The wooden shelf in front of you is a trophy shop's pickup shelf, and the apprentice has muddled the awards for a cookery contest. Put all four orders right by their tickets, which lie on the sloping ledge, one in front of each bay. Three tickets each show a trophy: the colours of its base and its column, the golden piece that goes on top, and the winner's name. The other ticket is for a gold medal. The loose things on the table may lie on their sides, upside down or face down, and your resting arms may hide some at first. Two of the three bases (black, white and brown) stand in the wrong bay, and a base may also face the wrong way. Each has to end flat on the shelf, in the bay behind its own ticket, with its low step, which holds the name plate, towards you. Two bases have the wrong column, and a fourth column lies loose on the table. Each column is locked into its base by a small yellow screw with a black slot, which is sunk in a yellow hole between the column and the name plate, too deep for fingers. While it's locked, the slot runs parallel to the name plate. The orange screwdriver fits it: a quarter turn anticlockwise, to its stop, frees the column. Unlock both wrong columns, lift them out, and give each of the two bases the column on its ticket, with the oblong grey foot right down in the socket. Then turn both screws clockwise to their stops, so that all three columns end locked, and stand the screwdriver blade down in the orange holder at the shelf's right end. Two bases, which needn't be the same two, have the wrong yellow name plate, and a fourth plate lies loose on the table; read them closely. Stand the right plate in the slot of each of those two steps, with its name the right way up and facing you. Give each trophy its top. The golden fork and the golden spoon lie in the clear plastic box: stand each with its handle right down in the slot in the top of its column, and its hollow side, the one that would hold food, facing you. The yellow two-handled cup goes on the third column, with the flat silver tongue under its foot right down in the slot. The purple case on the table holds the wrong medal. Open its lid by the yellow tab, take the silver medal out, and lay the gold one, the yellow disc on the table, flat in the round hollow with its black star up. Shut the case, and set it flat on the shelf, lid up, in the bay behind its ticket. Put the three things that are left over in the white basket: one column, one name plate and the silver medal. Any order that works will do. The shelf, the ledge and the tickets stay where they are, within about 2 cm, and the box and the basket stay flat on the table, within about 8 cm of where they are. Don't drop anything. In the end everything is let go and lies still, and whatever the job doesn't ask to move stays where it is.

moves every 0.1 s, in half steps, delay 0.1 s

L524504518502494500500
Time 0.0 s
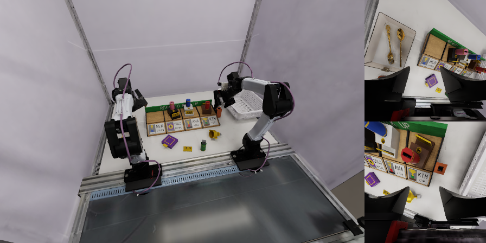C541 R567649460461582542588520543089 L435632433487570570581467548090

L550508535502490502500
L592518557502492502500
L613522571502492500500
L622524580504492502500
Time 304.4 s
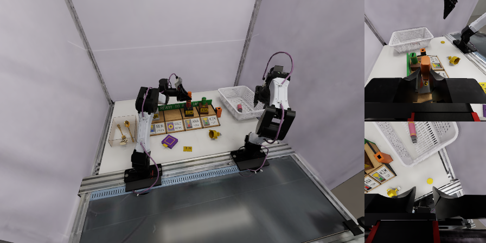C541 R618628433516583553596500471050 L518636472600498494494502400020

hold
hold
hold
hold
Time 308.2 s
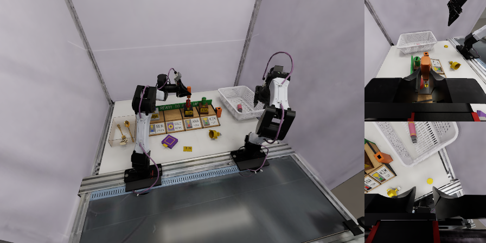C541 R618628433516583553596500471050 L517626472600498504504501400020

L500510500
L500510502
L500508502
L500508500
L500506500
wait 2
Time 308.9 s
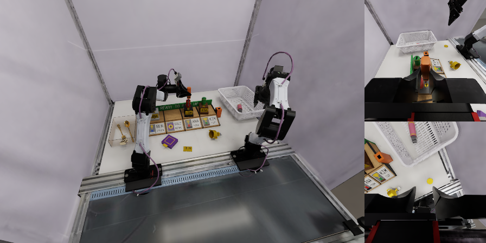C541 R618628433516583553596500471050 L517628472600498504504500400020

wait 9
L519486510500490500490
L538472520500482498490
L581474524500470498490
L617474525502464498490
L645482522502458500490
L653484523502456500490
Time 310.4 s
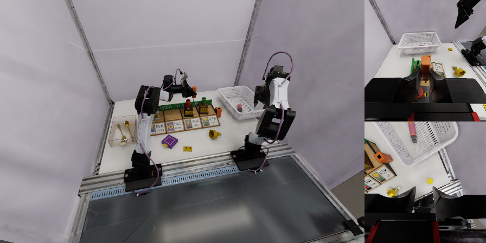C541 R618628433516583553596500471050 L533628474599498514514498401020

L650488530504454500490
L644500536502452500490
L630510536500454500490
L622510530500458500490
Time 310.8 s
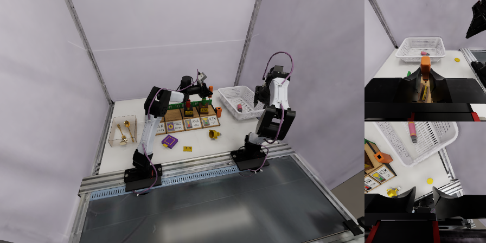C541 R618628433516583553596500471050 L557627473596498527527499404020

L595502523504468498490
L572494519508474495490
L536506519506482495490
L514516519504486498490
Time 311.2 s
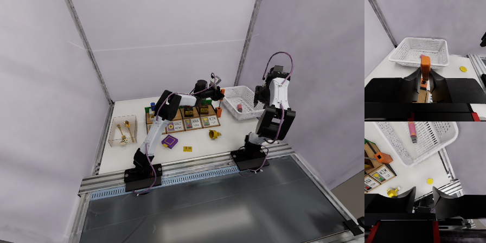C541 R618628433516583553596500471050 L575632473593500537537499407020

L496508520504490498490
L496490517508494495490
L495480511507496493490
L495480511507496493490
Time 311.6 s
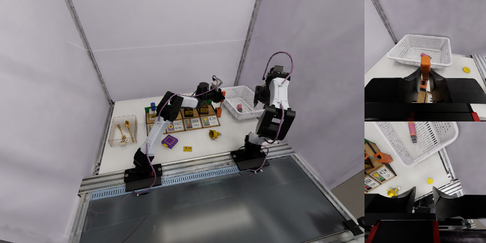C541 R618628433516583553596500471050 L576636474592502540540498408020

L495480511508496495490
L495480511508496495490
L497480508508496495490
L497482506506498495490
L496486504506498495490
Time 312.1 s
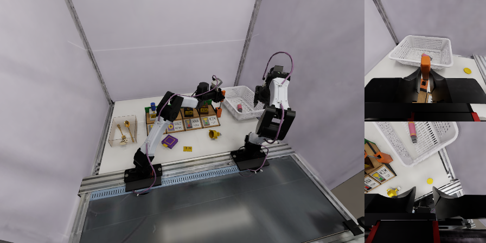C541 R618628433516583553596500471050 L576635474591500541541499409020

L498492504
L498496502
hold
hold
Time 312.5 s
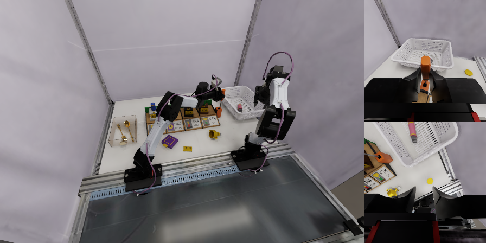C541 R618628433516583553596500471050 L576633475591497542542501409020

L500504498
L500504498
L500504498
L500504498
L500504498
hold
L500504498
hold
hold
L500504498
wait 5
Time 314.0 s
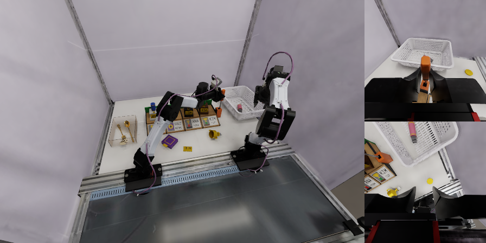C541 R618628433516583553596500471050 L575633475591498542542501409020

hold
L500502500
L500504500
L500510500
L500514500
L502516500
L502518500
L502524502
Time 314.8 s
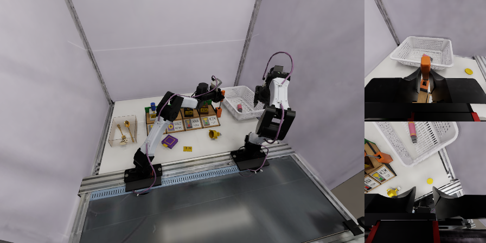C541 R618628433516583553596500471050 L575635475591499542542500409020

L502532502
L502542502
L502548500
L502556500
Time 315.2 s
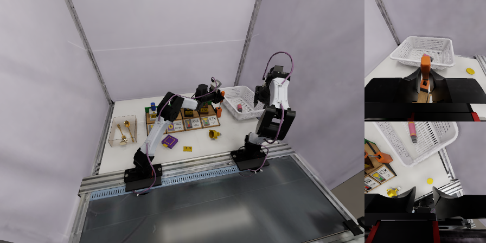C541 R618628433516583553596500471050 L575637475591497542542501409020

L502556500
L504556500
L506554499
L506550499
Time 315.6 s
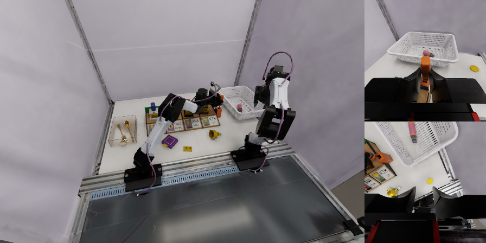C541 R618628433516583553596500471050 L575646475590499543543501410020

L506548499
L506532499
L506516497
L504504498
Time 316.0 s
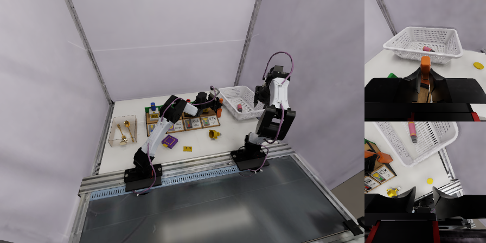C541 R618628433516583553596500471050 L575653476590500543543500410020

L504496498
L504498496
L504500496
L504500498
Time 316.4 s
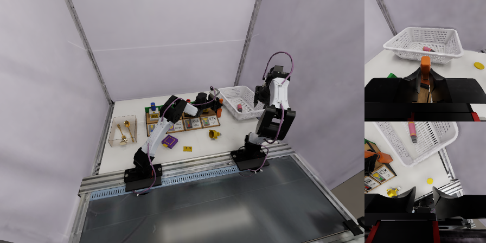C541 R618628433516583553596500471050 L575652476590498543543501410020

L504504498
L502506498
L504504498
L504502498
